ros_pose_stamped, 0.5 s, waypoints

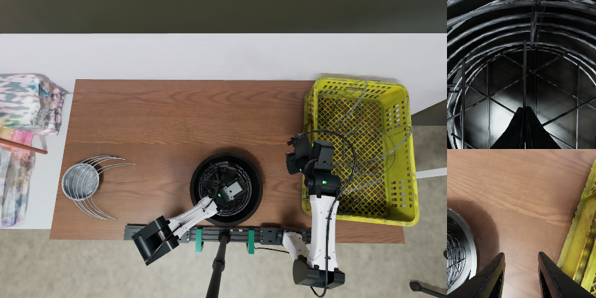R 324 -247 254, 52 18 -83, 31 -95 -1, 32. L 226 2 60, 39 -6 -92, -23 -97 -4, 3. Camera 149 -1 1102, 22 1 -98, 2 -100 -1
right_pose: {position: {x: 0.3242, y: -0.2468, z: 0.2541}, orientation: {x: -0.946, y: -0.147, z: -0.284, w: 0.051}}
right_gripper: {position: 0.0324}
left_pose: {position: {x: 0.2261, y: 0.0024, z: 0.0597}, orientation: {x: 0.972, y: -0.117, z: 0.204, w: 0.006}}
left_gripper: {position: 0.0025}

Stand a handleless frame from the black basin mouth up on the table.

right_pose: {position: {x: 0.3292, y: -0.2447, z: 0.2654}, orientation: {x: -0.942, y: -0.152, z: -0.297, w: 0.047}}
right_gripper: {position: 0.0320}
left_pose: {position: {x: 0.2345, y: -0.0092, z: 0.1027}, orientation: {x: 0.968, y: -0.112, z: 0.223, w: 0.023}}
left_gripper: {position: 0.0000}
